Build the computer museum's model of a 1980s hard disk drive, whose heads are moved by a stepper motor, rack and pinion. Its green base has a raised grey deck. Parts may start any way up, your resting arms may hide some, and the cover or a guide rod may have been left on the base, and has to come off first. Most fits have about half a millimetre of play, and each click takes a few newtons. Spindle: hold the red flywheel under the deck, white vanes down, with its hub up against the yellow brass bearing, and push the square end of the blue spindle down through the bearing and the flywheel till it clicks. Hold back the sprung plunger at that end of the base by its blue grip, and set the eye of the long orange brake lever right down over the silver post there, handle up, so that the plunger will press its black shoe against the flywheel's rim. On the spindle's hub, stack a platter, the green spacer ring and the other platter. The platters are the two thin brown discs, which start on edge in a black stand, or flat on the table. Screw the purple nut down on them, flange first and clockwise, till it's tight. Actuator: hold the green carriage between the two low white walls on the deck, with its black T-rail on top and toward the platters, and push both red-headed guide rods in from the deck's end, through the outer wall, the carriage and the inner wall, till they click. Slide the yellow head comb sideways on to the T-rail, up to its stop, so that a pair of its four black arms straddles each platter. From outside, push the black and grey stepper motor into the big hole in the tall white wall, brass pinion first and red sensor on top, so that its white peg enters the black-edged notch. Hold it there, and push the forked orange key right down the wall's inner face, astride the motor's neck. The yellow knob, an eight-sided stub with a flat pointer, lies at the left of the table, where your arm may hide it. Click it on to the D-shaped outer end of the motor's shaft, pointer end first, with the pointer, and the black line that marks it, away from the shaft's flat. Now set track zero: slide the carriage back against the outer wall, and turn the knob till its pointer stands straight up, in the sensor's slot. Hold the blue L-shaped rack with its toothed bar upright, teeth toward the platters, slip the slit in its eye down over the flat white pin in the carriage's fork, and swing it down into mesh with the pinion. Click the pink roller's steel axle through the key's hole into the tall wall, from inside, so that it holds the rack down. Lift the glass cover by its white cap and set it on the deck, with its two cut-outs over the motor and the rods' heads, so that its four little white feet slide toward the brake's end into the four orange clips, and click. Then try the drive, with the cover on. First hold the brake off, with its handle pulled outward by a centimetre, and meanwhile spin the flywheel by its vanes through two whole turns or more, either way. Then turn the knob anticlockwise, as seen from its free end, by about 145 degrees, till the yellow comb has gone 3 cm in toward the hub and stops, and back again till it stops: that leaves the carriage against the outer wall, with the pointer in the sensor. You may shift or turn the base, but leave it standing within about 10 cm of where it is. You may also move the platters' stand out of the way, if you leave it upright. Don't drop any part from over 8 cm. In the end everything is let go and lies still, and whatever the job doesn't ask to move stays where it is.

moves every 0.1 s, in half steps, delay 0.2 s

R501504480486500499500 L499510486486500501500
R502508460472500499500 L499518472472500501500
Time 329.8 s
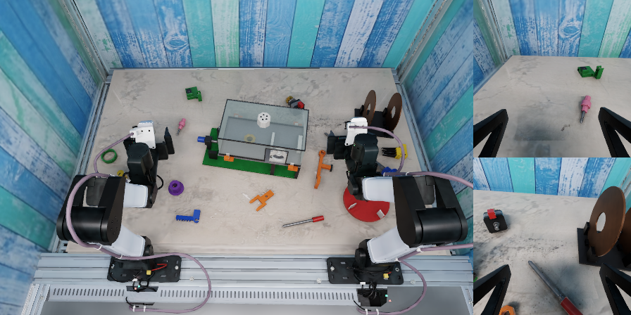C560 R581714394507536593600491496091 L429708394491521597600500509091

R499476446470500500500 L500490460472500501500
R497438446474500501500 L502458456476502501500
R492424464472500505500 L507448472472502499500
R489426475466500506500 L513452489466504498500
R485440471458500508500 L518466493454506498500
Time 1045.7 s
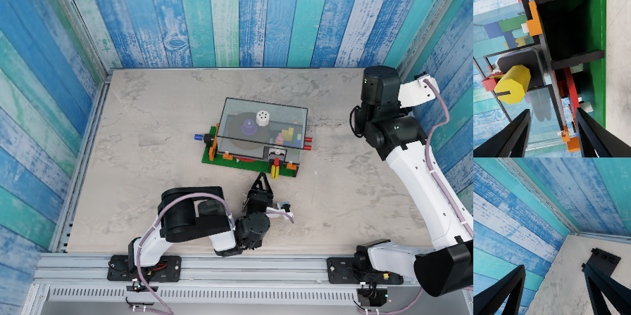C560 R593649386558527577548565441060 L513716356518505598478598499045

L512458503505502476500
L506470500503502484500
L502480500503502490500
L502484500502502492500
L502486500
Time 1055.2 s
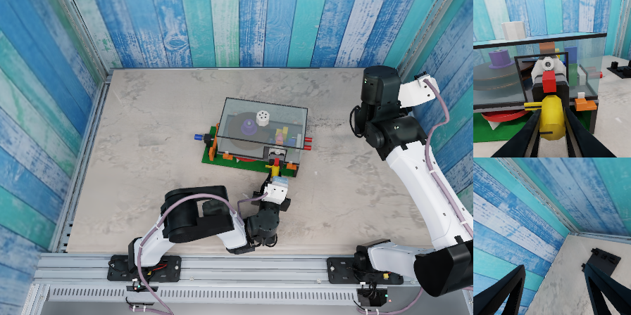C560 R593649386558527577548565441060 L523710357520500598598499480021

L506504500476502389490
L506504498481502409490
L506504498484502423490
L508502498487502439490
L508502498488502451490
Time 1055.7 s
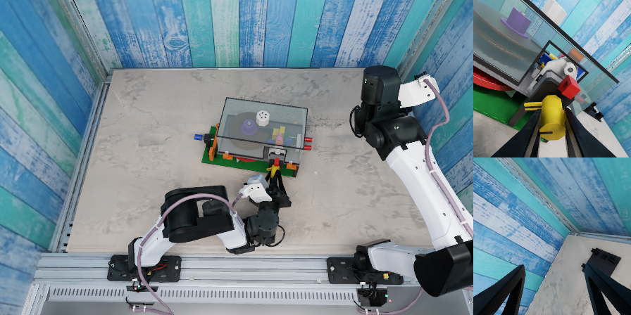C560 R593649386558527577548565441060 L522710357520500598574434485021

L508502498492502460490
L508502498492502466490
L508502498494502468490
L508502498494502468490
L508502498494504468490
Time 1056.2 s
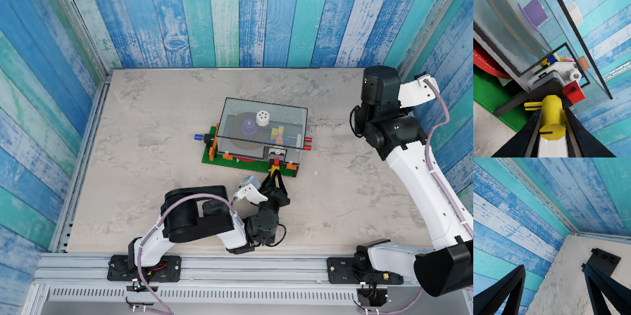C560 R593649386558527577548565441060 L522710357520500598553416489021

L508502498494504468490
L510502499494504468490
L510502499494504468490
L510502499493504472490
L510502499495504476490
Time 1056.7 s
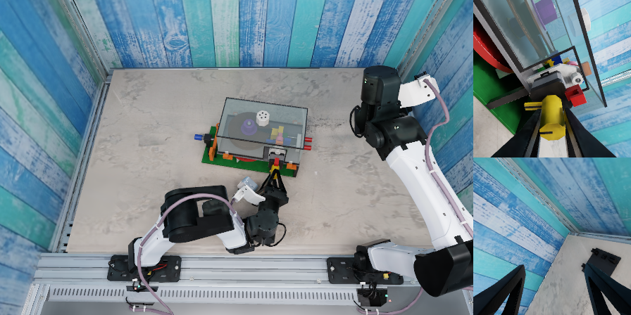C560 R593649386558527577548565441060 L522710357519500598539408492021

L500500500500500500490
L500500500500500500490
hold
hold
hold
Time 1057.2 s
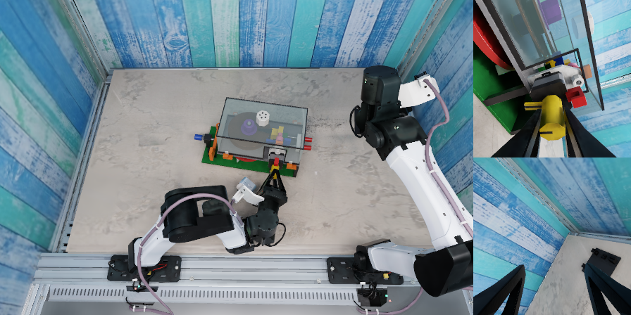C560 R593649386558527577548565441060 L522710357519500598533406493021

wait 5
L500500500505500524490
L500500500510500549490
L500500500517500589490
L500500500522498619490
L500500500527498640490
L500502500528498652490
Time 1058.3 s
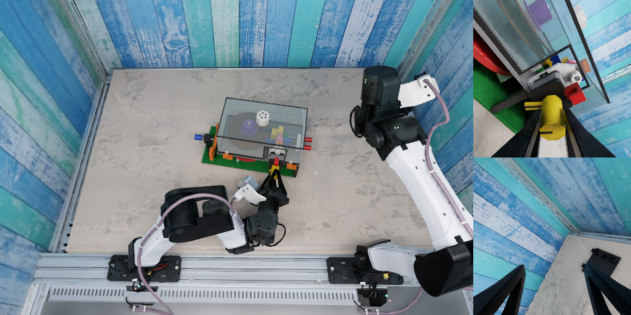C560 R593649386558527577548565441060 L522710357520500598554416489021

L498502500530498658490
L498502500532496660490
L498504500532496662490
L496502502532496662490
L496502502532496662490
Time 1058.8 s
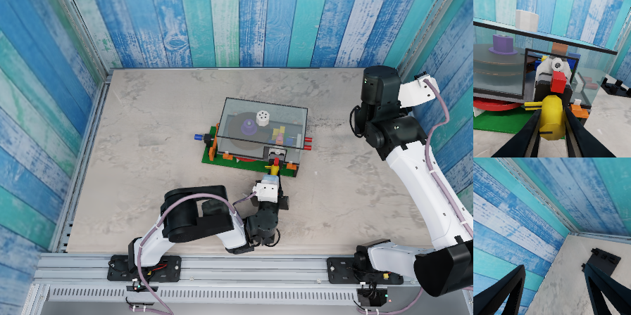C560 R593649386558527577548565441060 L522710357521500598597489479021

L494504502532494662490
L494502502532494662490
L494502502532494662490
L494502502529494642490
L492500502526494623490
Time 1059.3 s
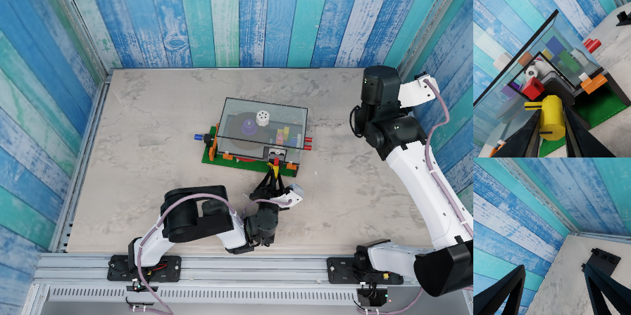C560 R593649386558527577548565441060 L523710357522500598564575486021

L492500502521492599490
L492500502518492583490
L492498502513492563490
L492498502512492549490
L492498502508492538490
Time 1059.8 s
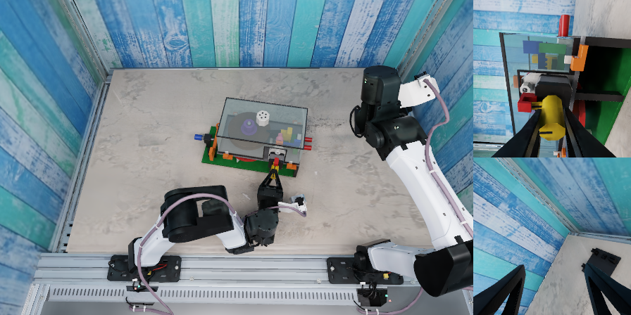C560 R593649386558527577548565441060 L523710357522500598504600499021

L492498502508494532490
L492498504506492530490
L492496504507492528490
L492496504507492528490
L492496502507494528490
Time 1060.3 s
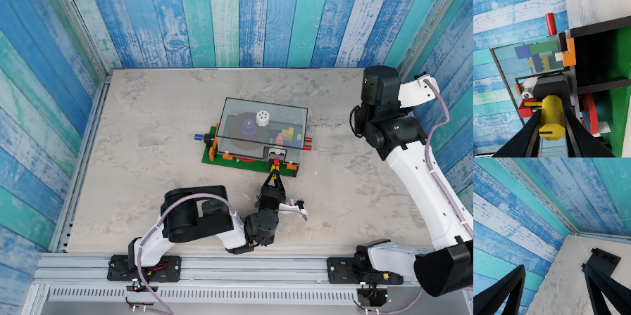C560 R593649386558527577548565441060 L523710357522500598481598504021

L492496502507494528490
L500500500500500500490
L500500500500500500490
hold
hold
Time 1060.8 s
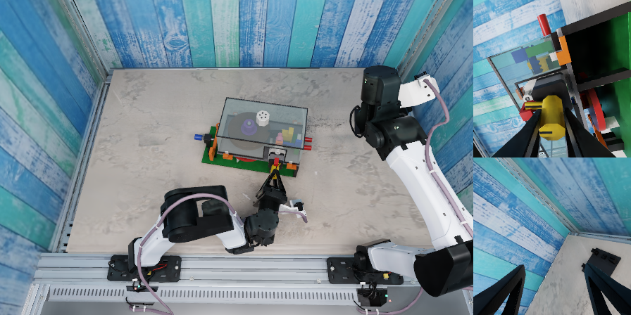C560 R593649386558527577548565441060 L523710357522500598470595506021

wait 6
L500500500497500484490
L500500500494500468490
L500500500492500460490
L500500500490500457490
L500500500492500468490
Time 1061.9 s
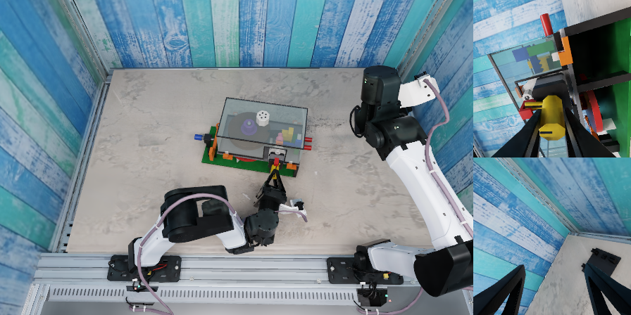C560 R593649386558527577548565441060 L523710357522500598476597505021

L498500500493500476490
L500502500497500486490
L500502500498500492490
L500502500498500494540
L498502500498500494540
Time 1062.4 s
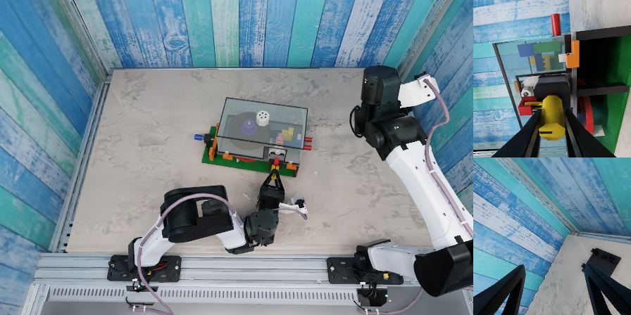C560 R593649386558527577548565441060 L523710357522500598491600502021

L498502500498498496533
L496502502
L496502502
L496502502
L496502502
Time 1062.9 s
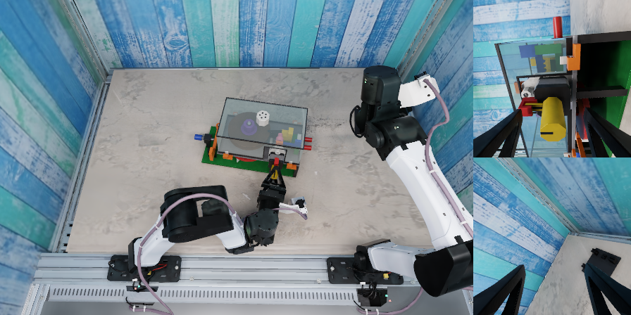C560 R593649386558527577548565441060 L523710357523500597494600501061

L496502502
L496502500
hold
L486498499
L478496499500500500500
L470496498502500498500
L472498499
L476498501500500498500
L478496501
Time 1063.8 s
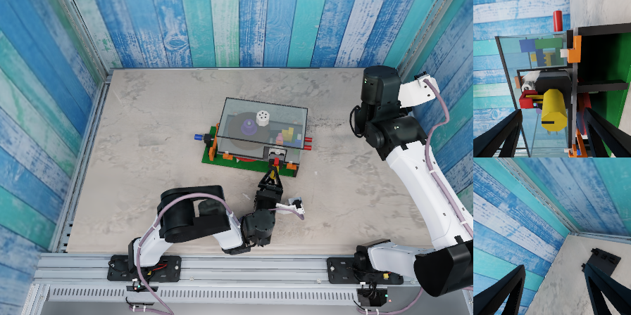C560 R593649386558527577548565441060 L521710356523501597494600501061

L476496503500498500500
L476500503
L482502505
L486500505
L492496506
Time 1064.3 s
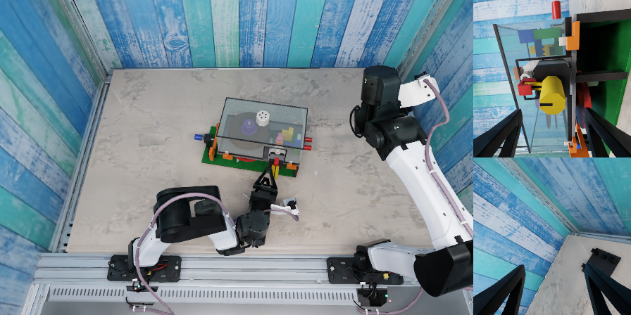C560 R593649386558527577548565441060 L517710355523501597493600501061

L492496504
L492498504
L492498504
L494498504
L498498502
L500498500
hold
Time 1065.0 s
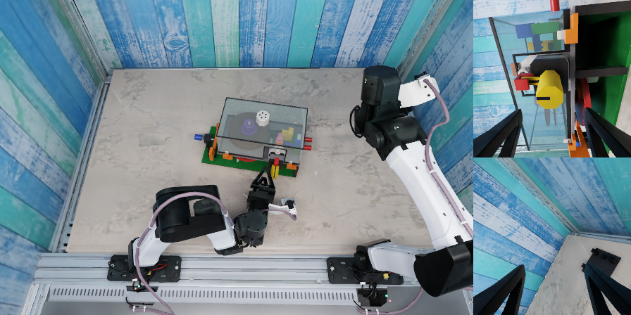C560 R593649386558527577548565441060 L516710356522501597493600501061

hold
hold
hold
L490490499497502512500
L480480499497504522500
L482446497493508526500
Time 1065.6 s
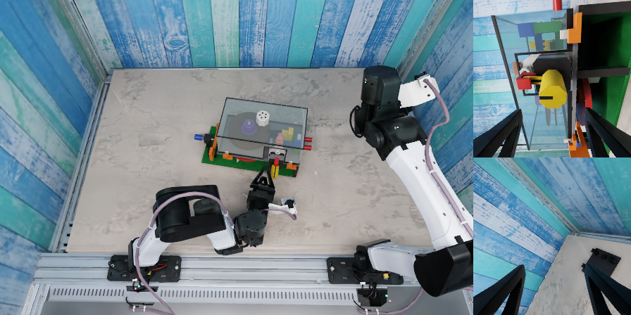C560 R593649386558527577548565441060 L516710356522501597494600501061

L494426496491512528500
L515436489483524527500
L529462485477534527500
L535486482471538527500
L531492478469540522500
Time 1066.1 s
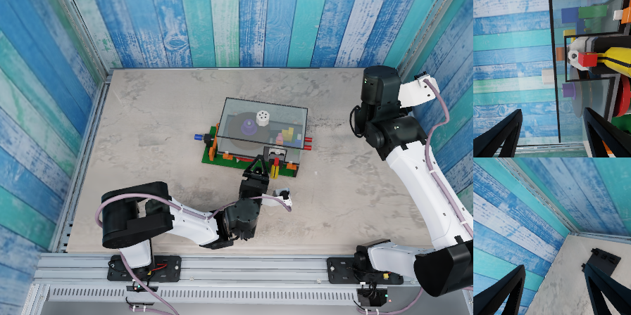C560 R593649386558527577548565441060 L511691355526503596493600499061

L521490477471534517500
L511484477475528513500
L509478482482520507500
L507472488488514501500
L506482494492508502500
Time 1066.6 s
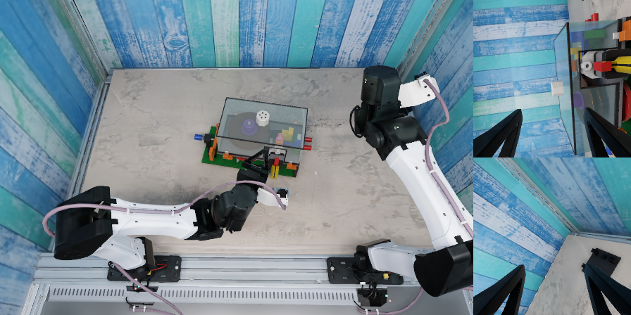C560 R593649386558527577548565441060 L513683352543515589489599488061

L510492497494506504500
L512498497496506504500
L512496499496504504500
L512492499
L512492499
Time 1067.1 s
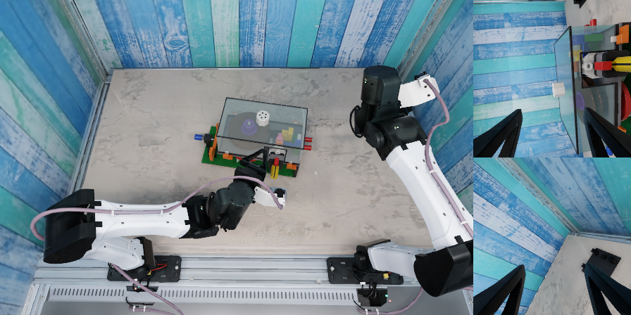C560 R593649386558527577548565441060 L512681351546518587489598485061

L510492501
L506500500
L504506500
L502504500
hold
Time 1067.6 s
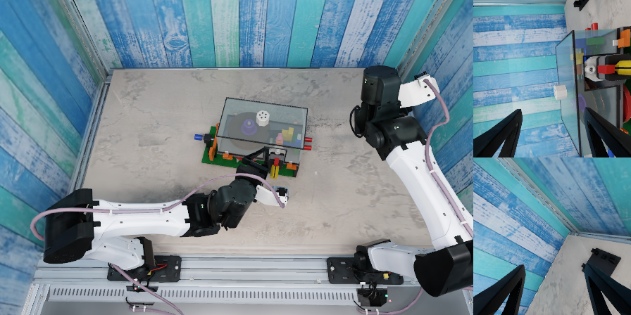C560 R593649386558527577548565441060 L513679351547520586488598484061

hold
hold
hold
hold
hold
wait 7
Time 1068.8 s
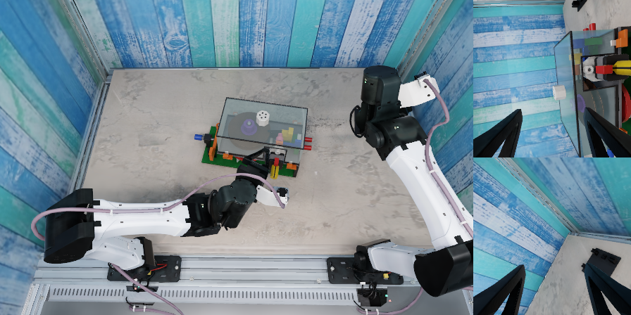C560 R593649386558527577548565441060 L514680351547520586487598484061

hold
hold
hold
hold
hold
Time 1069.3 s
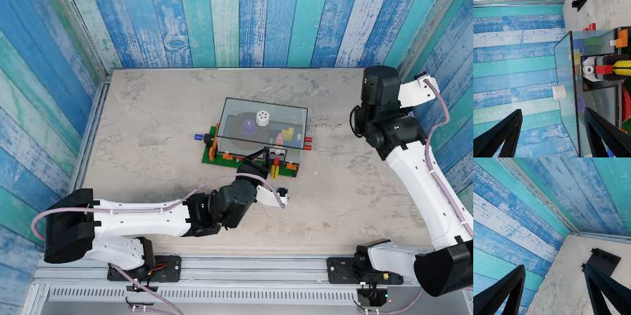C560 R593649386558527577548565441060 L514680351547520586487598484061

done
